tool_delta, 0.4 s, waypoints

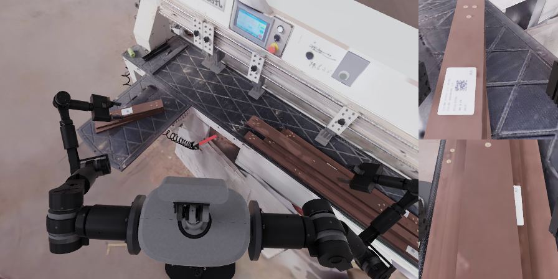R 670 1149 408, -53 72 45, 64 -1 77, 80. L -466 1145 753, 78 58 24, 29 0 -96, 80. Camera 1287, 1 89 45, 100 -1 0

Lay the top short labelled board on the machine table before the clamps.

R500500500 L457464525500499499500
